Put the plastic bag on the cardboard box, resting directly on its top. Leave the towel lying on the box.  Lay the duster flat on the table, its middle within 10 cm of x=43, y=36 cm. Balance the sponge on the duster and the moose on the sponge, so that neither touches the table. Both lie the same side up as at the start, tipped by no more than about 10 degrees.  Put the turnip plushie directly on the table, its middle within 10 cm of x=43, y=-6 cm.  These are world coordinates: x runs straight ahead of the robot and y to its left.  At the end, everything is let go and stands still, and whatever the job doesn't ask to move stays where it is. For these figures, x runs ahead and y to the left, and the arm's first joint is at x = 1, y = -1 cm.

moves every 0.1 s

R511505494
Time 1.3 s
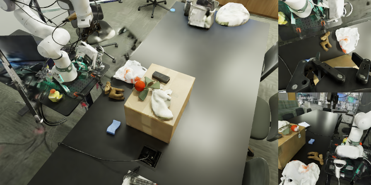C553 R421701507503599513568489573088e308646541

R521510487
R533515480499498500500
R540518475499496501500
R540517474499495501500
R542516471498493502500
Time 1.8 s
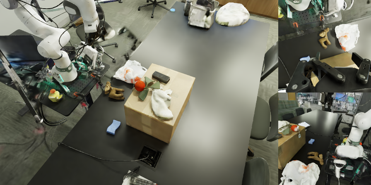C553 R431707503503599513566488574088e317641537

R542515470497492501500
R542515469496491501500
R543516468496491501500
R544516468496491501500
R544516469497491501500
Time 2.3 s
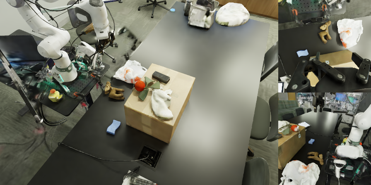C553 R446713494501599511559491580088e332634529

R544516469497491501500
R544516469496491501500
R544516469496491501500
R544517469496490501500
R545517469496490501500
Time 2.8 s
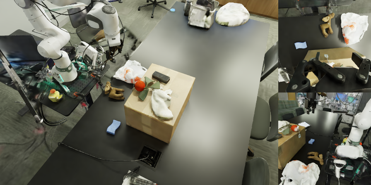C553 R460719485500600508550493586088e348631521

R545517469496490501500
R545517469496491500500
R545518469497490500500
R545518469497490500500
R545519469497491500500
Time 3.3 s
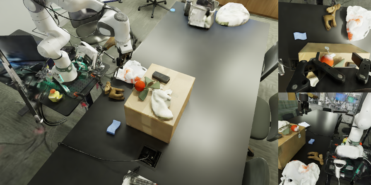C553 R475726477499600505541496591088e364632513

R545519469496491500500
R545520470496491500500
R543521471497492500500
R539520474497494500500
R534519476498495500500
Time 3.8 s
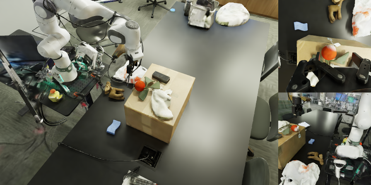C553 R488733469499600502534498594088e378636506

R529516479498496500500
R522511483498497499500
R516510486498498499500
R512510489
R509510490
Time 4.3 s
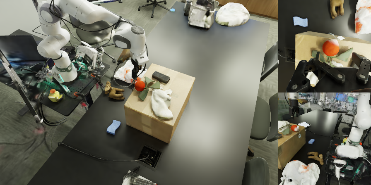C553 R495738465499600502532499595088e385639502

R508510490
R508509490
R508509490
R508509490
R506507491
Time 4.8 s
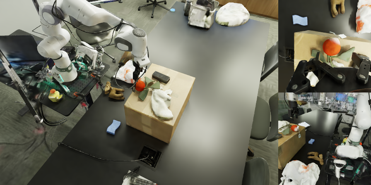C553 R496741464499600502532499595088e387641501

R505505492
R503503493
R503501493
R502501493
R502501493
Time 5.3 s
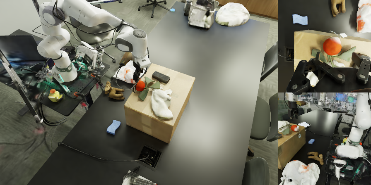C553 R497742463499600501532499595088e388641501

R502501494
R501501497
hold
hold
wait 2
R501511503
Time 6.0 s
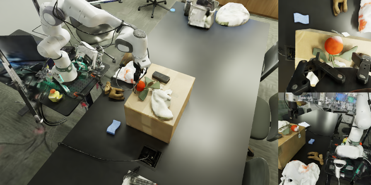C553 R498742462499600500531500595088e389642500

R502522504500501500500
R502534505
R500540505500503501500
R498533505500503501500
R497529504500503500500
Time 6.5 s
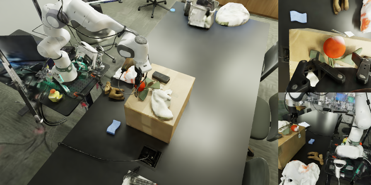C553 R499753463499600501531499595088e393644498

R496523504
R495520503
R494518503499503500500
R494514503499503501500
R494512503499503501500
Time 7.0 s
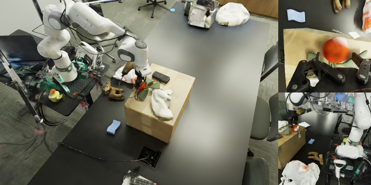C553 R499760463499600501531499595088e395646497

R495511503
R495511503
R495511503
R495511503
R495508503
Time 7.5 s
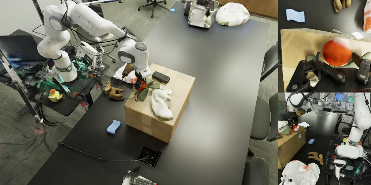C553 R500763463499600501531499595088e396647497

R494506503
R494503503
R494502503
R494501503
R494501503
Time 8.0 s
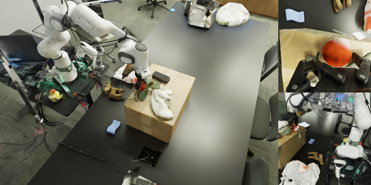C553 R500764463499600501532499595088e396647497

R494501503
R495499502
R496498500
R496496499
R497496499
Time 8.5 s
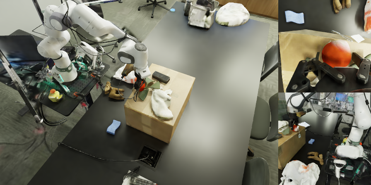C553 R499765464499600500533500594088e396647497

R498497499
hold
hold
hold
hold
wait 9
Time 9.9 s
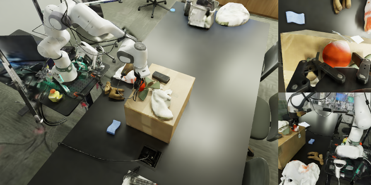C553 R498764464499600500533500594088e395646498

R501501500500500500460
R501501500500500500460
R501501500500500500460
R501501500500500500460
R501501500500500500460
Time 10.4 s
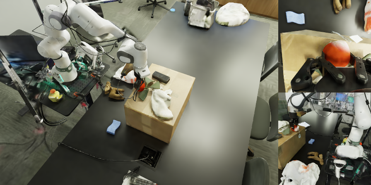C553 R498764464499600500533500594064e395646498

R501501500500500500460
R501501500500500500460
R501501500500500500460
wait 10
R500491499
R499481499
R490474501
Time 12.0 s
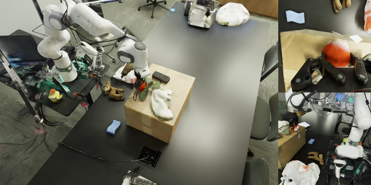C553 R499763464500600500533500594064e395646498

R479469503
R463468507
R448468510
R442472513
R436475515
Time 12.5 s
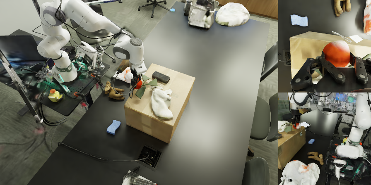C553 R491756463500600498534502594064e388641501

R434479516
R432481517
R446484514
R447486514
R447487513
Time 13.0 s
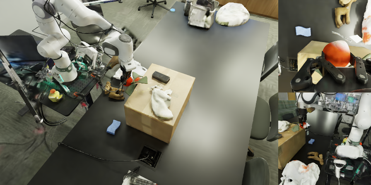C553 R474753466497600499534502594064e375635506

R443488513
R454489511501499497490
R452491511501500497490
R449492511501501497490
R444494511501502497490
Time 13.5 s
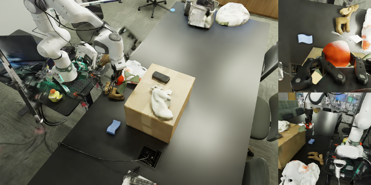C553 R460752468497600500534502594064e364632512

R455494510501501497490
R454498509500502497490
R453503508500502497490
R449508507500503497490
R450516504501504497490
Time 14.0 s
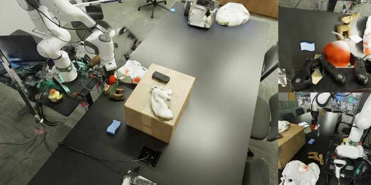C553 R447755469496600500537502593064e355630516

R452522502500504497490
R457526500500504497490
R463531498500504497490
R468534496500504497490
R471537494500504498490
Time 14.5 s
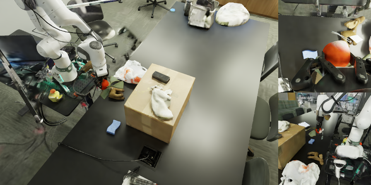C553 R433767468498600500543501590064e353630516

R479528496500503498490
R483531494500503499490
R485534492500503499490
R484540490500504499490
R486531492500503500490
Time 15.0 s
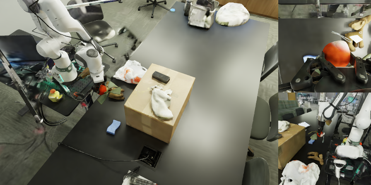C553 R427780466499600500548500588064e361631510

R487534491500503500490
R488535490500503500490
R488541489499504500490
R489532491
R490535492500503500490
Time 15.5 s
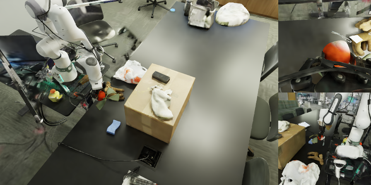C553 R424794463499600500551500586064e373635501

R492536491500504500490
R493541489500505500490
R495532490500504500490
R496535490500504500490
R498538490500504500490
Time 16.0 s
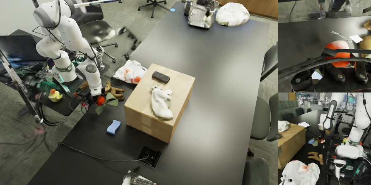C553 R421807461499600500554500584064e384642491

R498542490500504499490
R498534492500503500490
R499533493
R501530494
R502527494
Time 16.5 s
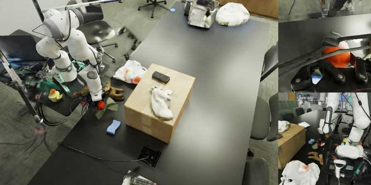C553 R420820460498600500555501584064e395653482

R501524495
R501519495
R501515496
R501511496
R501508496
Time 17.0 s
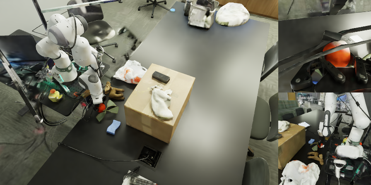C553 R420828459498600500555501584065e400660478

R501507497
R501507497
R501507497
R501504497
R501501497
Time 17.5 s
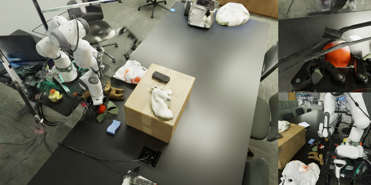C553 R420831459498600500555501584064e402663477

R501500497
R501499497
R501499498
R501499499500502499524
R500500500501501499524
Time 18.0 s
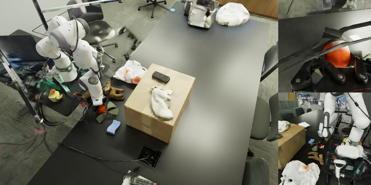C553 R420831458499600500556501583064e401663476

R501500502501501499524
R501499503501500499517
R501498503500499500508
R501498503
R500498502
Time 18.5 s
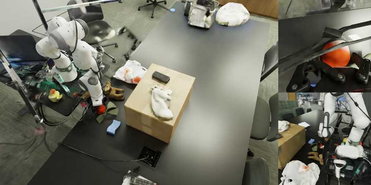C553 R420831458499600501557500582088e401663475

R500498502
R499498501
R499498501
R498498500
R498498499
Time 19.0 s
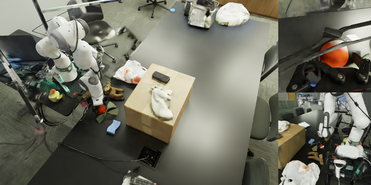C553 R421831459499600501556500583088e401663476

R497498499
R497498499
R498498499
R498498500
R499498500
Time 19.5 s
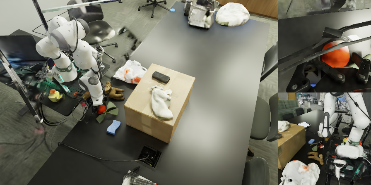C553 R420831458499600500556500583088e401663476

R500498501
R500498500
hold
hold
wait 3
R500484500
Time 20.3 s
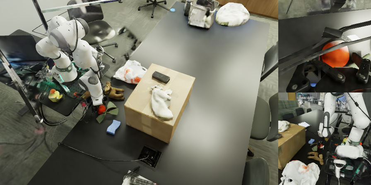C553 R420831458499600500556500583088e401663476

R500467500
R502450502
R503439504
R514432509
R523429514
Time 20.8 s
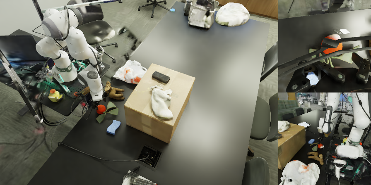C553 R423817458500600499556501583088e393651483

R535431520501501501490
R542433523501501501490
R547437524501501501493
R550441523
R553443521
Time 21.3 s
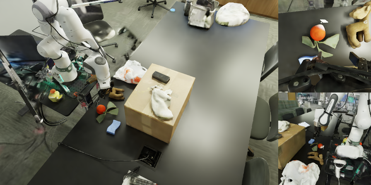C553 R440792466500600499555500584078e378637501

R556445520501500501500
R558447520
R559448520
R562450519
R564452519501500501500
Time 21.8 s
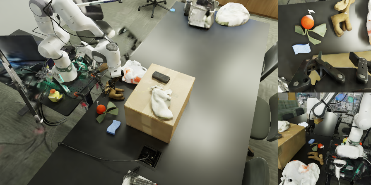C553 R459772474501600499554500584078e373634508

R561461516
R556470514
R553477512502500502500
R541489508502500503500
R543493507502500503500
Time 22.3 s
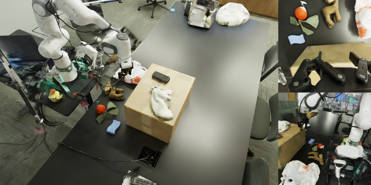C553 R475759478502600499553500585078e375634509

R546494508502500503500
R552492509502500503500
R544495508502500503500
R546496508501500503500
R548496507
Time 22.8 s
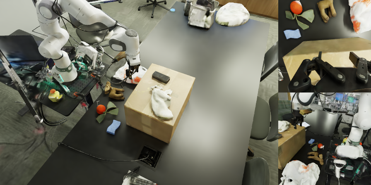C553 R489754480501600499553500585078e382637508

R554495508
R545498508
R548499508502500503500
R550500508502500503500
R555498508
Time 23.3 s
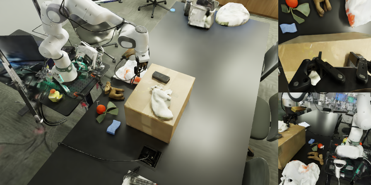C553 R503749482501600499552500585078e391642506

R546501507
R548503508
R550504508501500502500
R555504509
R547506508
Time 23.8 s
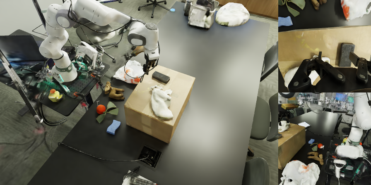C553 R517746484501600499552501586078e401649505

R545509508502500503500
R541511507502500503500
R540512506502500502500
R536513506
R532513506
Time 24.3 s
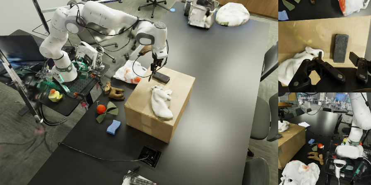C553 R528746485501600499551501586078e410657504

R523513506502500502500
R519514506502500502500
R516516505502501502500
R514517505502501503500
R514519506502501503500
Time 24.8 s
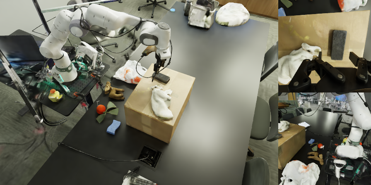C553 R533747485501600499551500586078e414662504

R514519506
R514519506
R511517506
R508515505
R506513505
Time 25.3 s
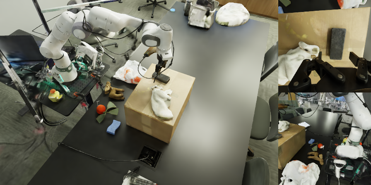C553 R535749486501600499551501586078e416665504

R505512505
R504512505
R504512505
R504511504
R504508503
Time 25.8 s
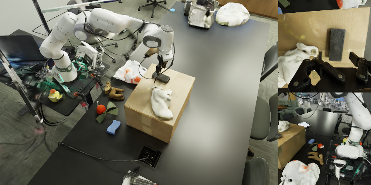C553 R536751487499600500552501586078e418667504

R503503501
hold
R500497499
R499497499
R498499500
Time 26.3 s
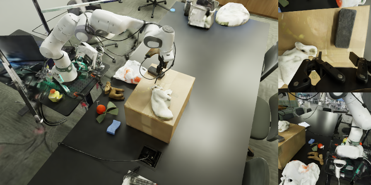C553 R537752487499600500552500585078e419669504

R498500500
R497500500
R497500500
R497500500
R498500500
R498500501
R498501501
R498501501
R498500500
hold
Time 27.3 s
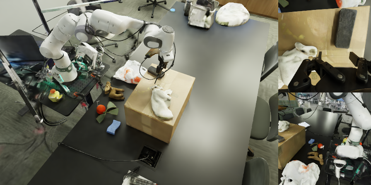C553 R537752487498600501552500585078e419669504

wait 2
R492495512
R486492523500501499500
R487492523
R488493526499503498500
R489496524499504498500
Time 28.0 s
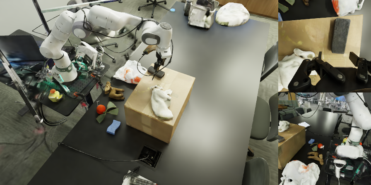C553 R533750494497600501553500585078e416664505

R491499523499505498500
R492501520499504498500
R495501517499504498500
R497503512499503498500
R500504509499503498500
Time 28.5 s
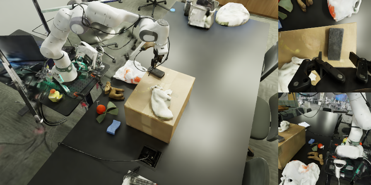C553 R528750501497600501556501583078e412659508

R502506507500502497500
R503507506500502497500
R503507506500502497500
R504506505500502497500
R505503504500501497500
